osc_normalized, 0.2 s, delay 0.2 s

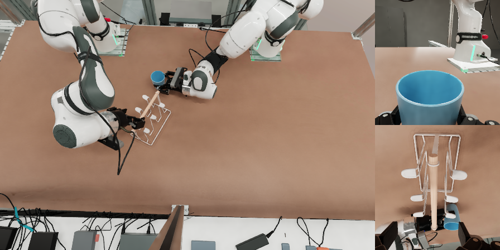R 585 -211 261, -51 26 -82, -43 -90 -2, 88. L 284 -166 65, -32 -93 -19, -95 32 1, 74. Camera 893 18 1030, -33 0 -94, -3 100 1

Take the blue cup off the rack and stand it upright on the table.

[0.000, 0.000, 0.000, 0.000, 0.000, 0.000, -1.00, 0.001, 0.002, 0.000, 0.000, 0.000, 0.000, -1.00]
